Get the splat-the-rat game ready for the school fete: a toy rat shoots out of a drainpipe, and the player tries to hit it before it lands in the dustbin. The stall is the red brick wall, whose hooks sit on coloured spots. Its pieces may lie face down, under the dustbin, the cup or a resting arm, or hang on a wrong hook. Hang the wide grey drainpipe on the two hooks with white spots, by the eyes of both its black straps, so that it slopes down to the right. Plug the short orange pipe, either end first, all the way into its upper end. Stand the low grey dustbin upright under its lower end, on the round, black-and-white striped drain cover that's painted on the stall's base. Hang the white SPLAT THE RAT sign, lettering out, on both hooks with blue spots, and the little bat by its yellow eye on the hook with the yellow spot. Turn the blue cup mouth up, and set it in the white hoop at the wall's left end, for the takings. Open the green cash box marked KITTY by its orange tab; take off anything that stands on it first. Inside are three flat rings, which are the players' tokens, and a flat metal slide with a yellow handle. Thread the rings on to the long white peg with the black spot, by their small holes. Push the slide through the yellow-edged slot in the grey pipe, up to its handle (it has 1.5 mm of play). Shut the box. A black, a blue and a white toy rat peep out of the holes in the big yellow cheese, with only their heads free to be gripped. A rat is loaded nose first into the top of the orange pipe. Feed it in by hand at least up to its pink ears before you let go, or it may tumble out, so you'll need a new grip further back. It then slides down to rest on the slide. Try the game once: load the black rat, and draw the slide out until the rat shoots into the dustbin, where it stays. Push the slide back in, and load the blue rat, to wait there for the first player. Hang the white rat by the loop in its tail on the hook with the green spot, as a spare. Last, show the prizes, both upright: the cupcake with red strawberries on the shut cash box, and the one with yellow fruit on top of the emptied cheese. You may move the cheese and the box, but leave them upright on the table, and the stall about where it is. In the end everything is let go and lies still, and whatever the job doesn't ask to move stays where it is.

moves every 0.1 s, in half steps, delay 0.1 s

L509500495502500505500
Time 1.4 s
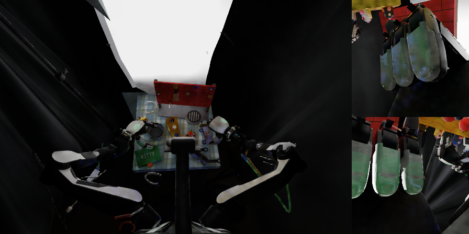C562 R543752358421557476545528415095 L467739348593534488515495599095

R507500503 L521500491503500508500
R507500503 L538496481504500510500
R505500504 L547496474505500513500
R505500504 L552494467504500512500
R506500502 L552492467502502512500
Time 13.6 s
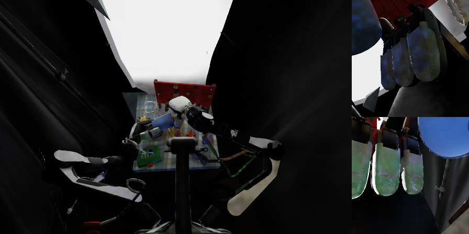C562 R492713363425562476534504406090 L475714354569447549474545586059

R501502498500498500460
R502502501501500498460
R502502501503500499460
R500502500502500501460
R502500501
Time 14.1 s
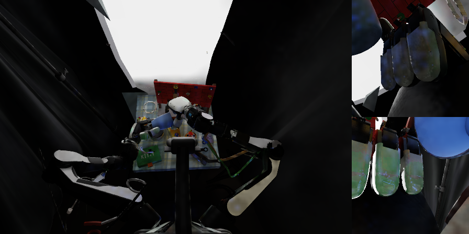C562 R492713363425561476534504406074 L474715354569447549474545586059

hold
hold
hold
L502500501500500500523
L502500501500500500523
L500500500500500500519
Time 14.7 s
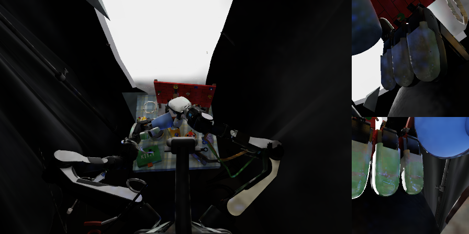C562 R492713363425562476534505406074 L475714354569447549474544586062

L498502499500500500512
L497502501499500502508
L497502501499500502506
L497502501500500500505
L499502502500500500505
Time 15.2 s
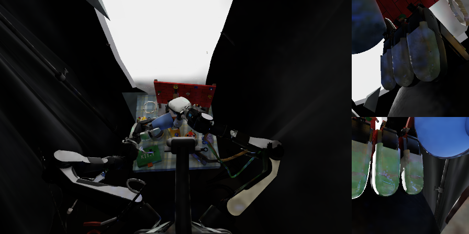C562 R492713363426562476534505406074 L475714354569446548475545586071

L500502500500500500505
L500500500500500500505
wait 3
L492506494
L485514489
R492502508503498493490 L469526481
R487504516506496485490 L461530475
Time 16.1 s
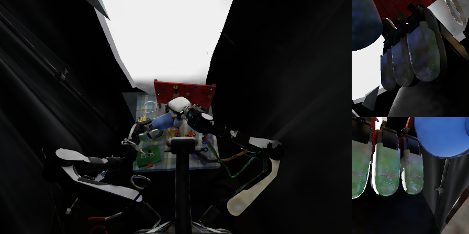C562 R492713363426563476534505406074 L473715352568445548475545586072

R472504525511494479490 L445530477498498504500
R464504530514494476490 L431524483497498501500
R465502522510494480490 L444518490
R465502518509494482490 L438508498498498506500
R465502522511494479490 L432498502
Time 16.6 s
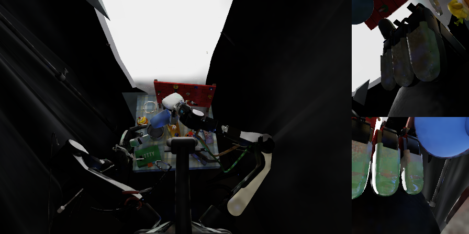C562 R488714369438576480539507408074 L461721348567446550475548584072

R466504525512494477490 L425498504498498504500
R464502524511494479490 L423496507498498504500
R462502523511494479490 L423494507497498503500
R465502522511494479490 L427492509
R461504527515494474490 L436492508498500506500
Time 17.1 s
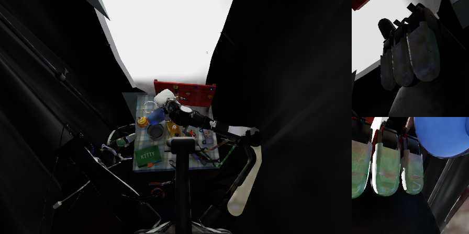C562 R482715376454588486543508410074 L443720349564446554474551582072

R457506532517492470490 L443492507497500503500
R451506534518492466490 L466496503
R448506533516492467490 L487500501
R448508531516492467490
R448508531517492468490
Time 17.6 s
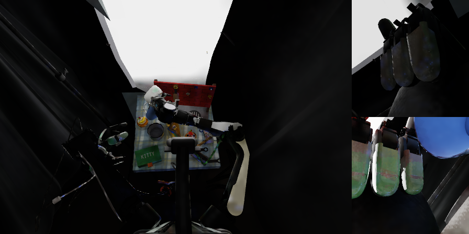C562 R475716386479598498550509414074 L434719350565448555473552581072

R451508530518494466490
R451508530516494466490
R450508527516494466490
R450508527517492468490
R462506513510494480490
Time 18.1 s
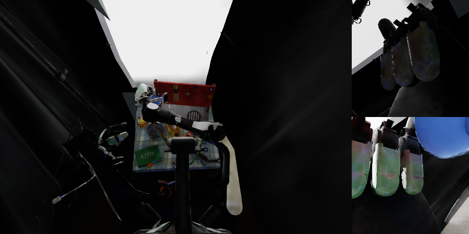C562 R468717395507599513556507418074 L434719350565448555473552581072

R468506510509496482490
R473504517511496479490
R475504518511496479490
R476508512509496482490
R479508509509496482490
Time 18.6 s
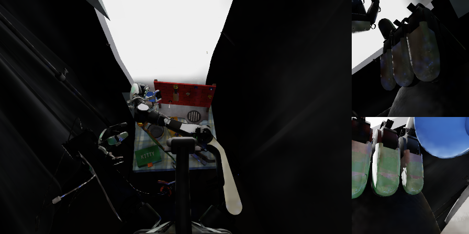C562 R462718400524594523560504420074 L434719350565448555473552581072

R482506508509498484490
R484506508506498485490
R485504505505498487490
R488504504505498487490
R489506506507498483490
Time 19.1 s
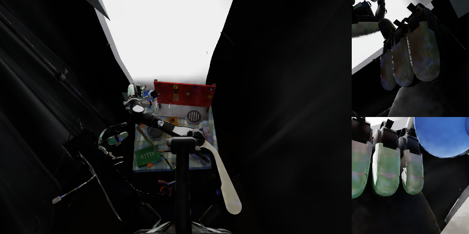C562 R460718403533590528561502421074 L434719350565448555473552581072

R492506503505498489490
R493504497
R495500496
R496498498
R496498498
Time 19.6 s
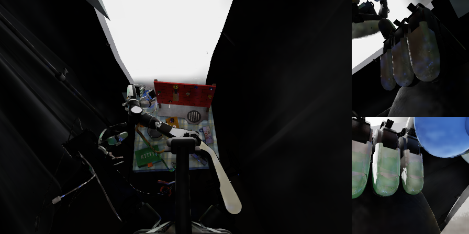C562 R460719404538587530561500421074 L434719350565448555473552581072

R496498498
R496498498
hold
hold
hold
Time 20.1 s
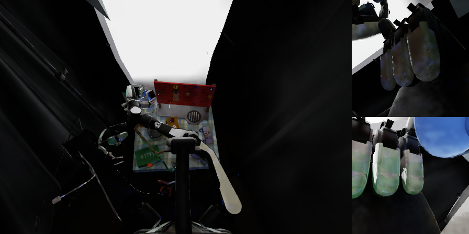C562 R459719403538587531562500422074 L434719350565448555473552581072

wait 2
R500508500
R498514499
R496526498
R495534496501500498490
R495538496
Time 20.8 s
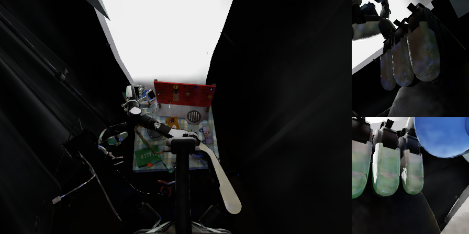C562 R459721404539587532562501422074 L434719350565448555473552581072

R493538495
R493538495499498497490
R494534498
R494534498
R496534498501498498490
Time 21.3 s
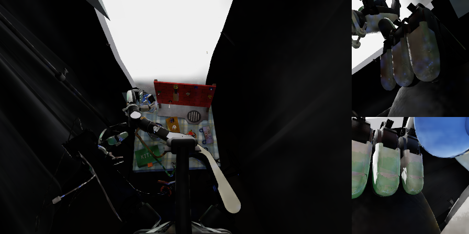C562 R458729403540586532562500422074 L434719350565448555473552581072

R497524497
R499520497
R498516499
R498518499
R498520499
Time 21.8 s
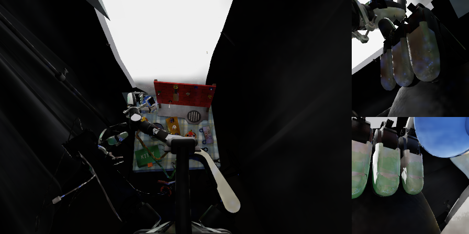C562 R458734403541585533563500422074 L434719350565448555473552581072

R498520499
R498524499
R496520498
R496514498
R496510498
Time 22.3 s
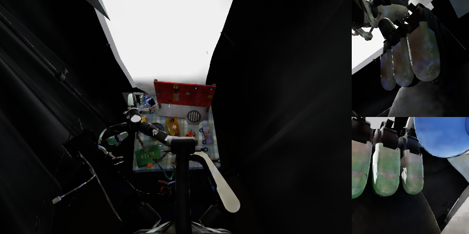C562 R458736403541585533562500422074 L434719350565448555473552581072

R496506498
R496506498
R498504499
R496504498
R498504499
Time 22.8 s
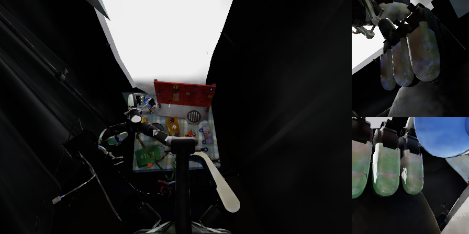C562 R458737403541585533563500422074 L434719350565448555473552581072

hold
R498502499499500502525
R500500500500500500525
R500500500500500500522
R504500500500502500513
R504500500500502500508
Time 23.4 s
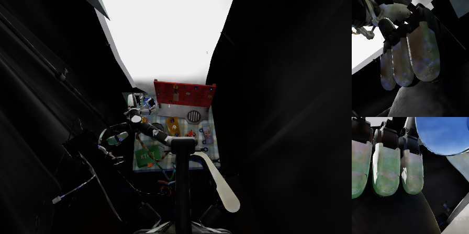C562 R457737403540586533563500423086 L434719350565448555473552581072

R504500502501500498506
R504500502501500498505
R502500501500500500505
hold
hold
hold
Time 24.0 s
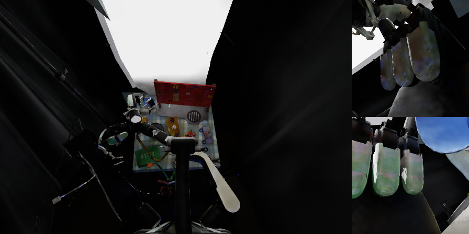C562 R457737403540586533564500423090 L434719350565448555473552581072

hold
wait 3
R498486499
R498474499
R496454498
R496440500
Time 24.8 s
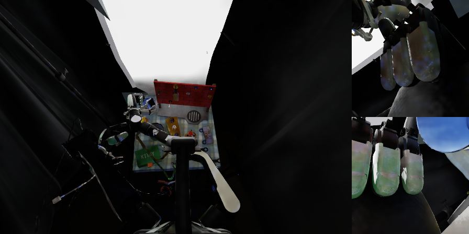C562 R457735402540586532564499423090 L434719350565448555473552581072

R504448502501488498500
R514464502502478496500
R535480504502470494491
R556490506501468492491
R569490505501466492482
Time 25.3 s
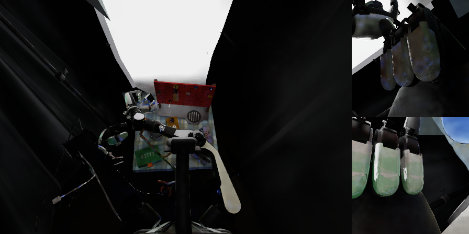C562 R457725401537583541576499435089 L434719350565448555473552581072

R575490503502466494486
R576490499504464495479
R579492498505464493486
R585494494507464494479
R587496493510466498485
